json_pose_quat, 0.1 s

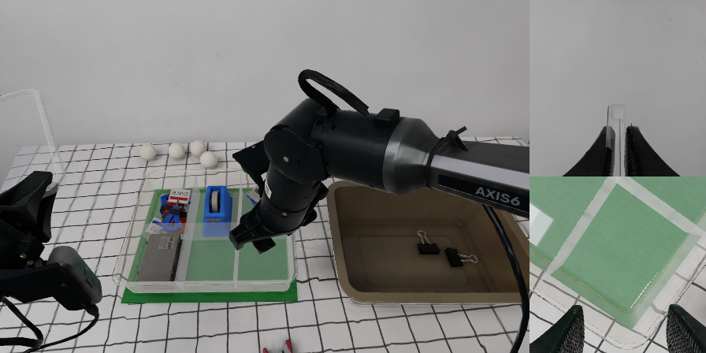R 284 18 136, 17 14 -97, 58 -81 -2, 44. L 267 283 269, 100 -6 0, 0 0 -100, 6. Camera 13 18 546, 69 2 -73, 0 -100 -3
{"right": {"position": [0.284, 0.018, 0.136], "rotation": [0.043, -0.947, -0.302, -0.105], "gripper": 0.044}, "left": {"position": [0.267, 0.283, 0.269], "rotation": [0.485, -0.484, 0.515, -0.514], "gripper": 0.006}}

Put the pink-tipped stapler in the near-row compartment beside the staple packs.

{"right": {"position": [0.248, 0.012, 0.140], "rotation": [0.037, -0.956, -0.273, -0.101], "gripper": 0.045}, "left": {"position": [0.267, 0.283, 0.270], "rotation": [0.485, -0.484, 0.515, -0.515], "gripper": 0.000}}
